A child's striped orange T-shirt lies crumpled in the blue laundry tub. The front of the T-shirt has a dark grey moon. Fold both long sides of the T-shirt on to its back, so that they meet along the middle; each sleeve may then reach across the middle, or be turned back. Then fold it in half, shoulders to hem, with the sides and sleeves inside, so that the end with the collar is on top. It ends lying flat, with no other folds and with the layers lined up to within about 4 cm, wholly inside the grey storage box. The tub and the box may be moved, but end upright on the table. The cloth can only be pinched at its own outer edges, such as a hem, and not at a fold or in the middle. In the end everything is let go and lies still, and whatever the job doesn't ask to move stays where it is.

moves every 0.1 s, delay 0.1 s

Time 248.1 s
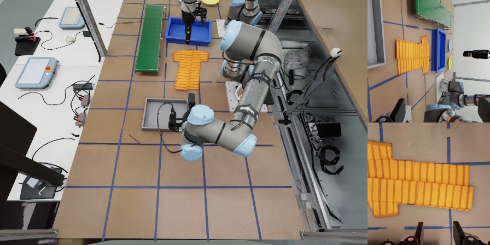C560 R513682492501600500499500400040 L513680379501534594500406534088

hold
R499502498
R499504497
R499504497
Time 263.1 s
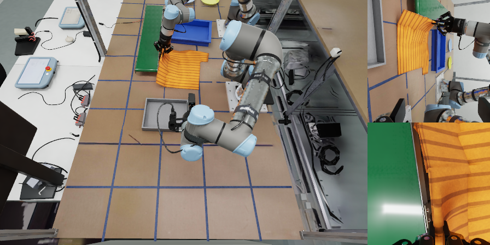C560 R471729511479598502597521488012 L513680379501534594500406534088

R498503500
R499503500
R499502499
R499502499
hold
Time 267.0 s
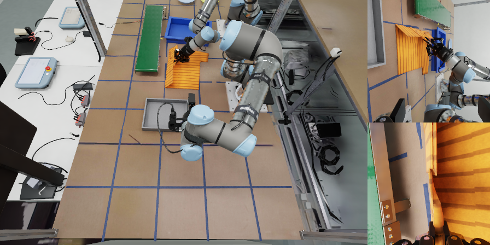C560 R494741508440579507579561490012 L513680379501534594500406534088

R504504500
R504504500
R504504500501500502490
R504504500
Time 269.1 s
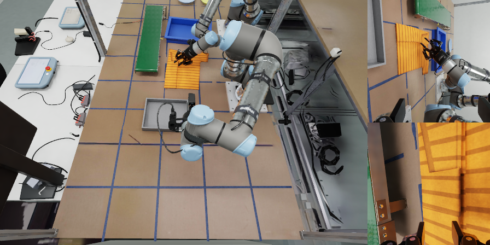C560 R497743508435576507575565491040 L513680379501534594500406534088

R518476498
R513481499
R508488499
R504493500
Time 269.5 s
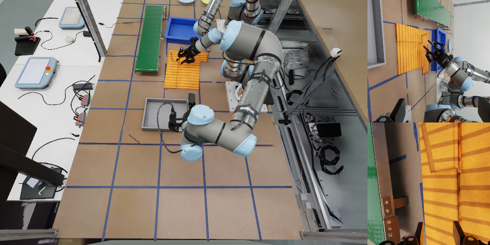C560 R501738507435576507575565491040 L513680379501534594500406534088

R501495500
R500497500
R499498500
hold
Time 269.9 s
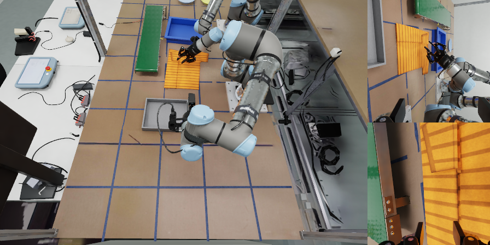C560 R502737507435576507575565491040 L513680379501534594500406534088

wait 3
R502504499500499497500
R512514498500498490500
R528526498499497480500
R548536498498496468500
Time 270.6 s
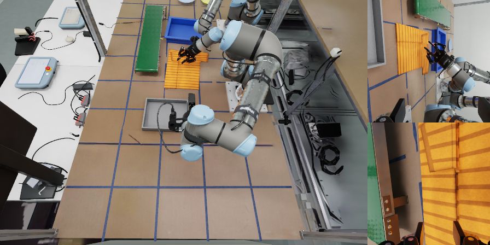C560 R503739507439579507578562492040 L513680379501534594500406534088

R568541500497497459500
R585538503496498452500
R594530506495501451500
R591519507495503454500
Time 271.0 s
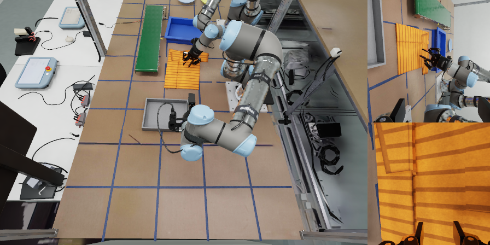C560 R519749507469595503595531493040 L513680379501534594500406534088

R575509506495503464500
R552503504497503476500
R531500503498502486500
R517500502499501492500
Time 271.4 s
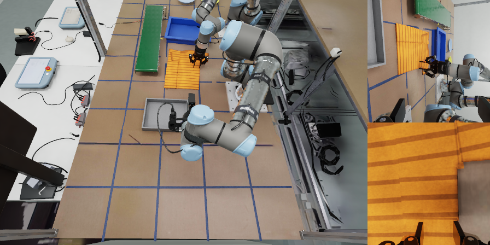C560 R536751508497600500599503490040 L513680379501534594500406534088

R508500502500501496500
R504501501
R502500501
hold
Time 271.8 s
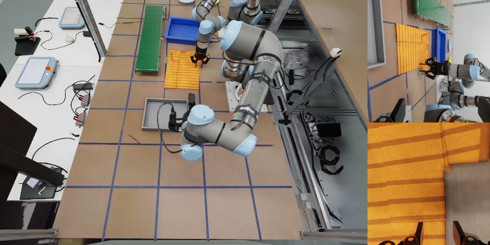C560 R538751509500600500599500490040 L513680379501534594500406534088

hold
hold
hold
R500501500500499501491
R501502500500499501491
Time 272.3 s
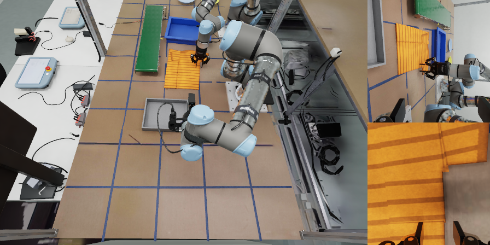C560 R538751509501600500599499490040 L513680379501534594500406534088

R501503500500498501491
R502504500
R503504499500497500500
R504505499
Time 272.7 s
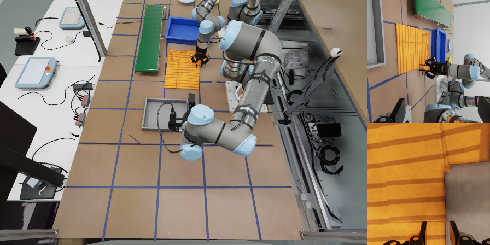C560 R538751509500600500600500491031 L513680379501534594500406534088

R504505500
R504506500
R504507500500498499500
R504507500
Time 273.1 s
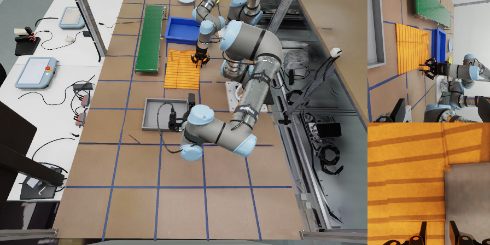C560 R538751508499600500600501492031 L513680379501534594500406534088

R503507500
R503507500
R503507500500498500500
R503507500
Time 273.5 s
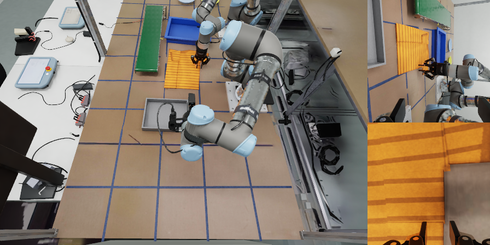C560 R538752508500600500600500493031 L513680379501534594500406534088

R503507500
R503507500
R502507501
R502507501
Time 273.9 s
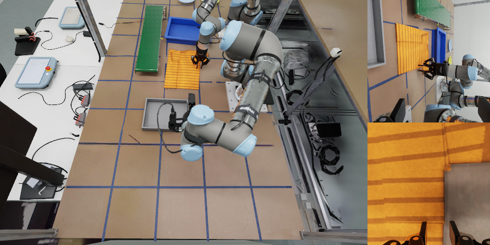C560 R539753508499600499600501494031 L513680379501534594500406534088

R502507501
R502507501
R502507501
R502507501
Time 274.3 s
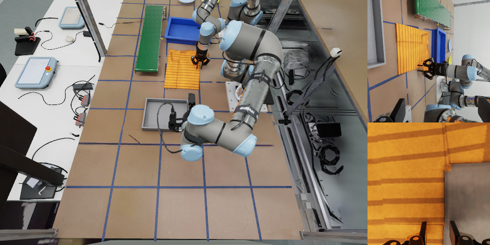C560 R539754508499600499600501494031 L513680379501534594500406534088

R502507501
R502507501
R502507501
R502507501
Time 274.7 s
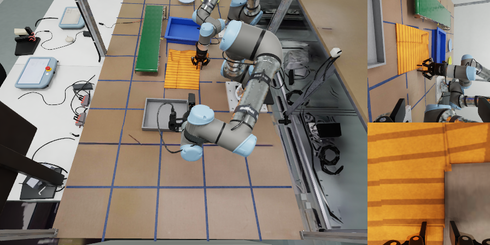C560 R539755508499600499600501494031 L513680379501534594500406534088

R502507501
R500500500
R500500500500500500500
R500499500
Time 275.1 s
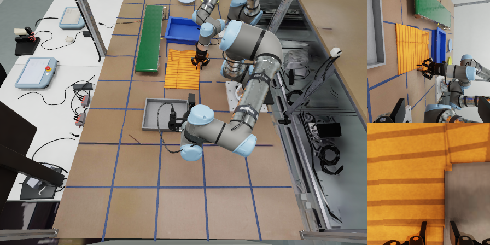C560 R538755508499600499600501494031 L513680379501534594500406534088

R500498500
R500497500
R500497500
hold
R500499500500500500470
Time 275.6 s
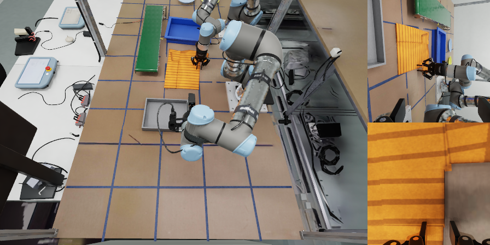C560 R538755508499600499600501494031 L513680379501534594500406534088

R501500500500500500470
R501500500500500500470
hold
R501500500500500500483
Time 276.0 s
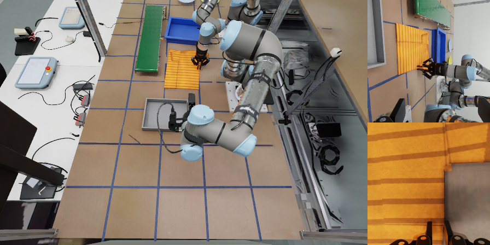C560 R538754508499600499600501494012 L513680379501534594500406534088

R500501500500500500489
R500501500500500500489
R500501500500500500489
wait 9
R495480501500500495490
R489459502499500489490
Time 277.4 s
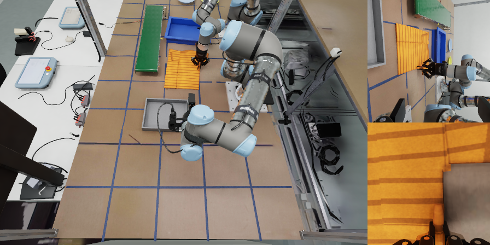C560 R539755508499600499600501494012 L513680379501534594500406534088

R478442503498500483490
R469430503497500479490
R461434504496500475490
R455440505496500473490
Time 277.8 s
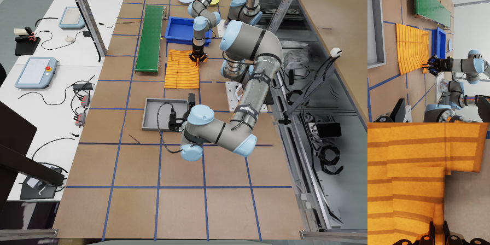C560 R533742509514599498599486494012 L513680379501534594500406534088

R458457505496500476490
R463474505497500480490
R468486505498500484490
R472494504498500486490
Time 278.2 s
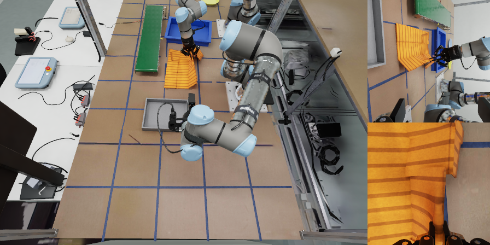C560 R524732509533594496594467495012 L513680379501534594500406534088

R474498503498500488490
R479500503499501490490
R480503502499501491490
R481507502499501491490
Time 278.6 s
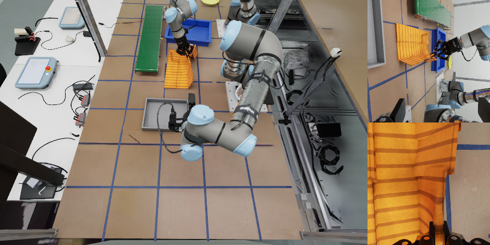C560 R518732510542591495591458495012 L513680379501534594500406534088

R482509502499500491490
R482511502499500491490
R483511502499500491490
R485510502499500492490
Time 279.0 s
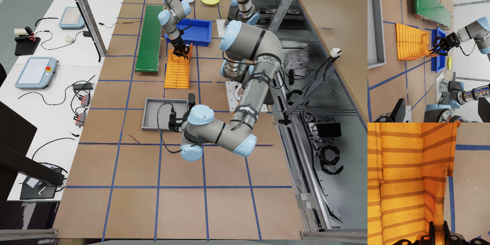C560 R514734510548588494588452495012 L513680379501534594500406534088

R486509502499500493490
R489507502499500494490
R490507501499500495490
R491507501499500495490
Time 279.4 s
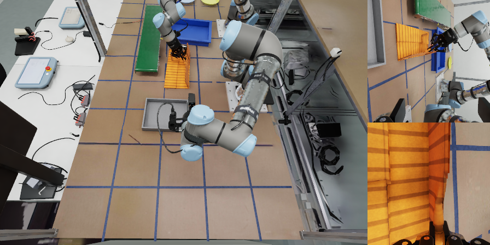C560 R511737511553584494584446496012 L513680379501534594500406534088

R492507501499500495490
R493507501499500495490
R493507501499500495490
R494506501499500496490
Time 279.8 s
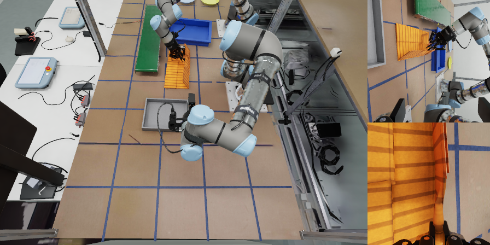C560 R509739511557582493582443496012 L513680379501534594500406534088

R494505501499501496490
R495505501499501497490
R495504501499501497490
R496504501
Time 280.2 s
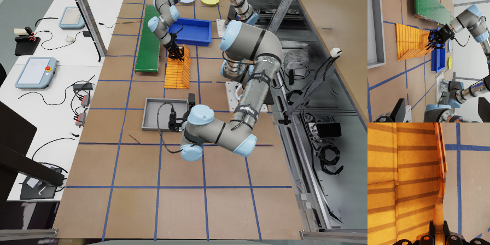C560 R508740511559580493580440496012 L513680379501534594500406534088

R496503500500500497490
R496503500
R496503500
R496503501500500498490
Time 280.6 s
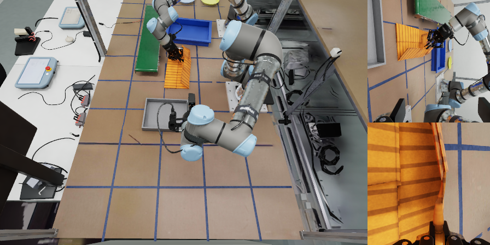C560 R507741511561579493579439496012 L513680379501534594500406534088

R497503501
R497503501499500498490
R497502501
R497502500499500497490
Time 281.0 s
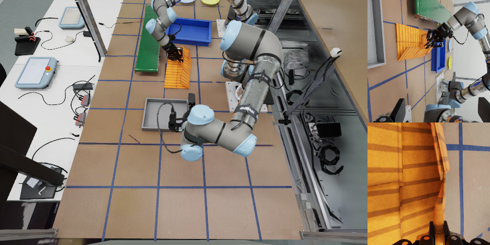C560 R507742511562578493578438496012 L513680379501534594500406534088

R496502500
R496502500
R497502500
R497501501
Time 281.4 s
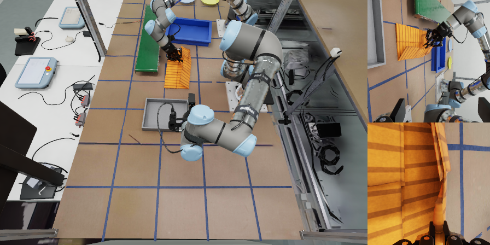C560 R506743511564577492577436497012 L513680379501534594500406534088

R498501501
hold
hold
hold
R499499500500500499528
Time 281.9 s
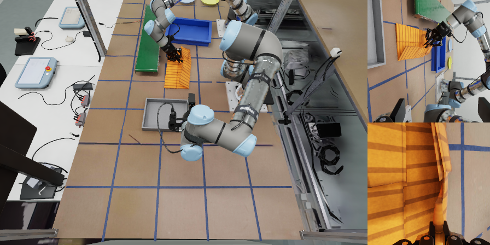C560 R506743511564576492577436497012 L513680379501534594500406534088

R499499500500500499528
R496495500500500499528
R494492500500500500528
R486483501500500500519
